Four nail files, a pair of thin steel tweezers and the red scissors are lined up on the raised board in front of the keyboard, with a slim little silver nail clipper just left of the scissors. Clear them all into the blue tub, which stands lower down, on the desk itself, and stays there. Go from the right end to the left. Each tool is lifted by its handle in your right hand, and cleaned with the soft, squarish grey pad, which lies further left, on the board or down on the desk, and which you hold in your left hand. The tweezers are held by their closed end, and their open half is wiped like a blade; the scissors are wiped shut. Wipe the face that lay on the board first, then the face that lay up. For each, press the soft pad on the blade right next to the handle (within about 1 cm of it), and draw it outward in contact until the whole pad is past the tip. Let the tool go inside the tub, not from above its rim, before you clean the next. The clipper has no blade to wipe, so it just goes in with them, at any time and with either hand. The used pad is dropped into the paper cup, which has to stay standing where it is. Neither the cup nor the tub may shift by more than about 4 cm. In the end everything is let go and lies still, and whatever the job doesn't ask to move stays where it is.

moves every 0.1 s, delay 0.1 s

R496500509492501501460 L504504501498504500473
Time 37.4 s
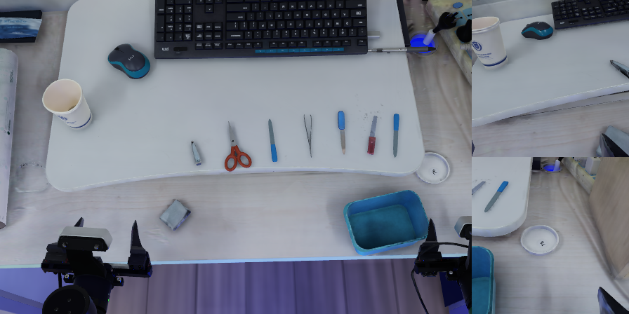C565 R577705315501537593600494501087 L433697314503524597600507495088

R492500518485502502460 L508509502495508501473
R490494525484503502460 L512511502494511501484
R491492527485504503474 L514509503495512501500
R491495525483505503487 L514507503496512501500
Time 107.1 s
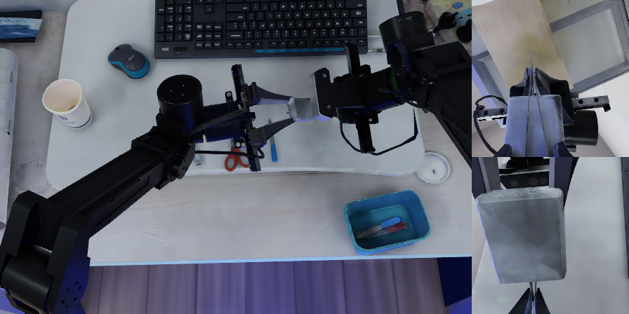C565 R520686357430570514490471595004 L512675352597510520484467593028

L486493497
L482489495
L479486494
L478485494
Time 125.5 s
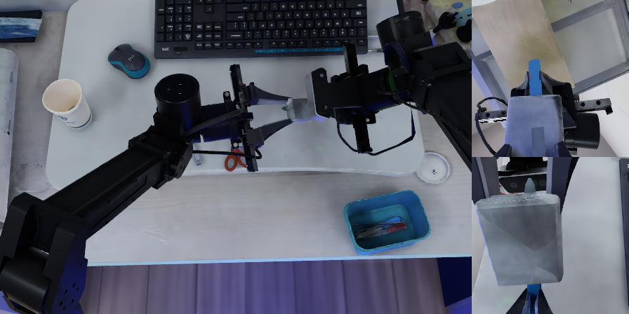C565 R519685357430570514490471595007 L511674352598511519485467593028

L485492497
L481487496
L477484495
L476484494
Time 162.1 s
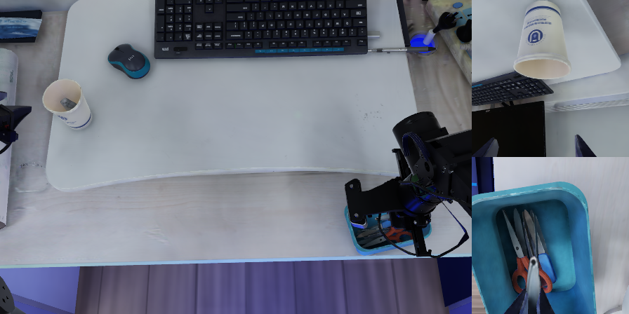C565 R551710318484599499492499600009 L397671358539568562414503551054

R500516497
R500514497
R500512496
R500512496
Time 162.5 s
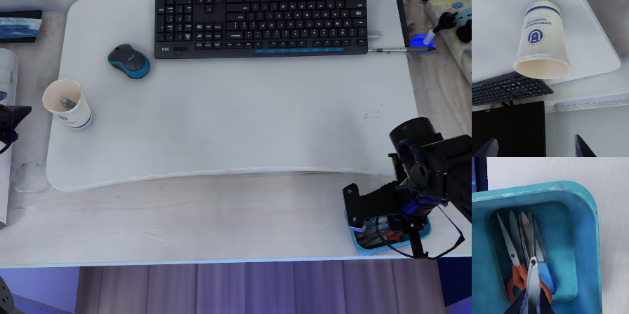C565 R551715318484599499491499600009 L397671358539568562414503551054

R500512496
R500510496
R500508495
R500507495
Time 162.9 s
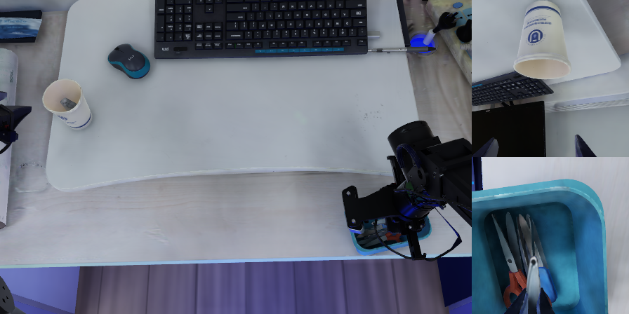C565 R551717318484599499491499600009 L397671358539568562414503551054

R500507495497499500514
R500506495497499500510
R501505495497499500507
R501505495497500500500
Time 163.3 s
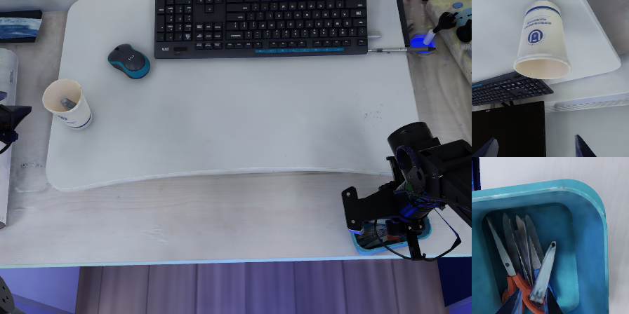C565 R551718318483599500491499600018 L397671358539568562414503551054

R500504495497500500500
R500504495497500500500
R500503496
R500502496
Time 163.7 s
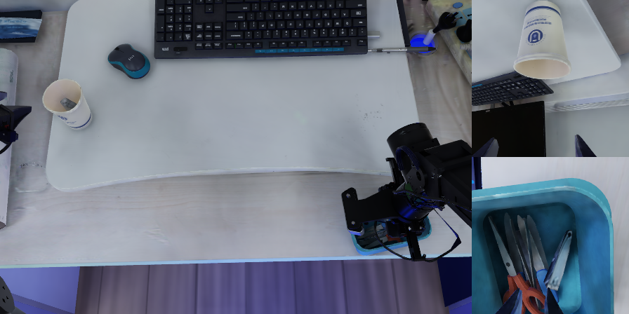C565 R551719318484599499491500600018 L397671358539568562414503551054

R500501498
hold
hold
hold
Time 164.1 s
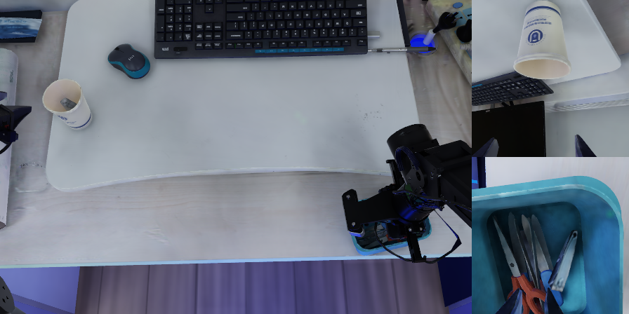C565 R551719317484599497491501600018 L397671358539568562414503551054

R499477500
R500454500
R507442499
R514443495
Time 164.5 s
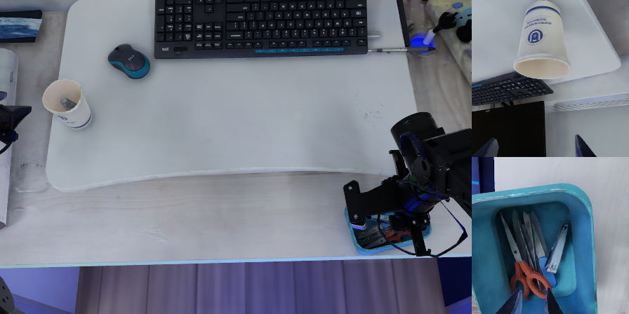C565 R551709318483599498491500600018 L397671358539568562414503551054

R526454492498500500540
R534462491498499500540
R536475492498499499538
R533483493499498500520
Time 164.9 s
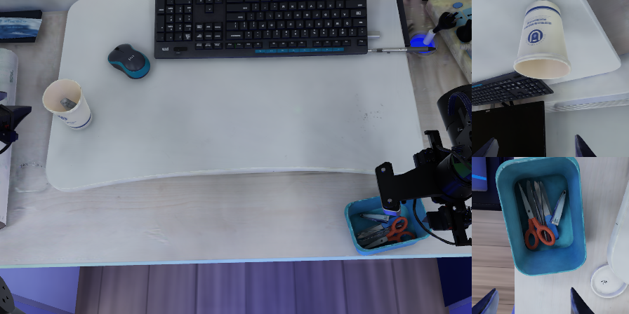C565 R561692317483599497492501600055 L397671358539568562414503551054

R530488494500498500508
R526489496
R520491497
R511495498
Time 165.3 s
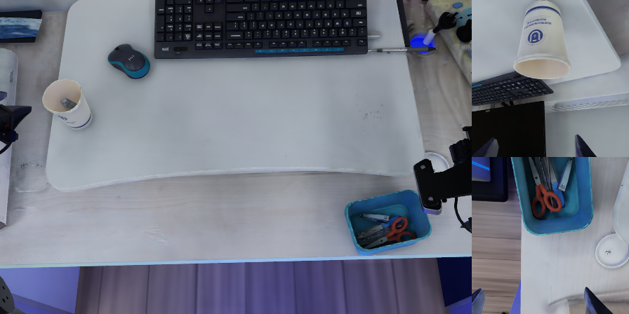C565 R572687316483599497492501600068 L397671358539568562414503551054

R509496498
R509495498
R510495498
R509496499
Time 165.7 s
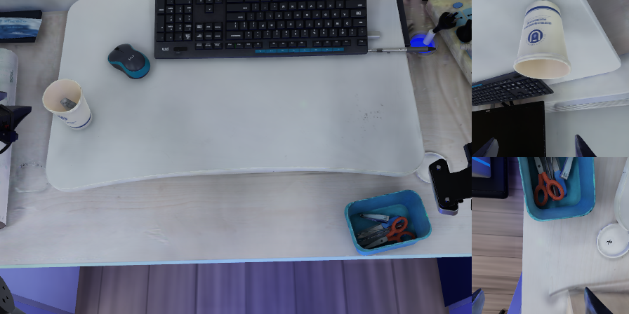C565 R576686315483598497491501600068 L397671358539568562414503551054

R508497499
R507497499
R507497499
R506497499
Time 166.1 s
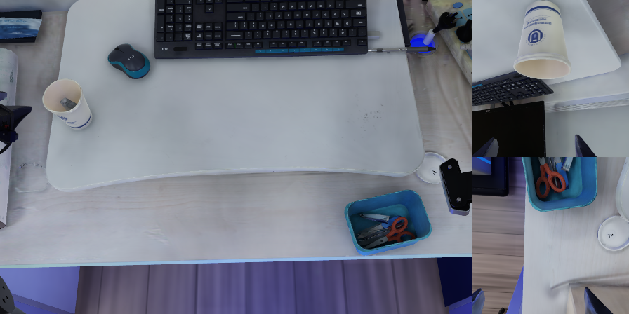C565 R579685315483598497491501600068 L397671358539568562414503551054

R503498499
hold
hold
hold
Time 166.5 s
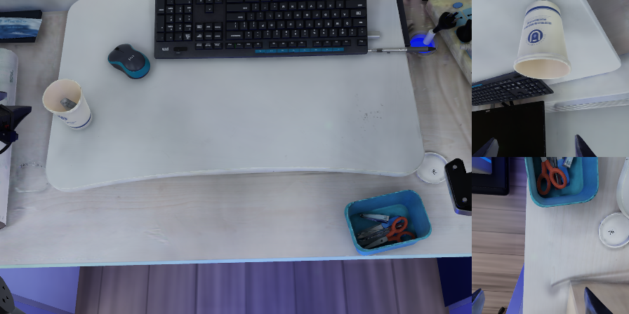C565 R580684314483598497491501600068 L397671358539568562414503551054

hold
hold
hold
hold
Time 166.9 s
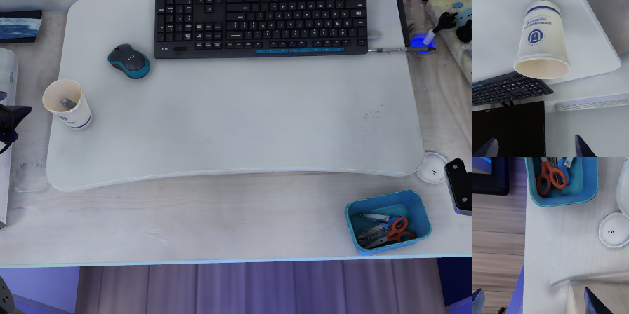C565 R580684314483598497491501600068 L397671358539568562414503551054

hold
hold
hold
hold
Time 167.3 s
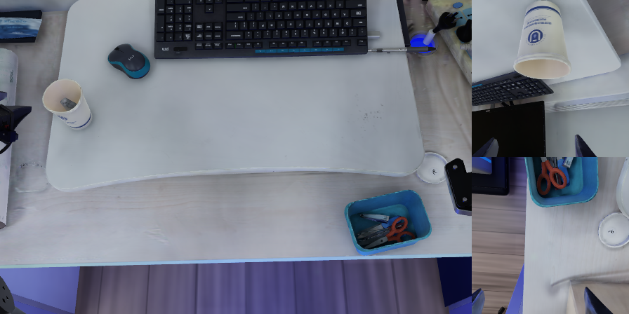C565 R580684314483598497491501600068 L397671358539568562414503551054

hold
hold
hold
hold
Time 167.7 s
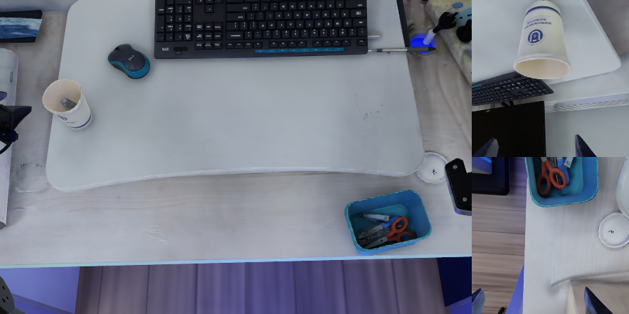C565 R580684314483598497491501600068 L397671358539568562414503551054

done
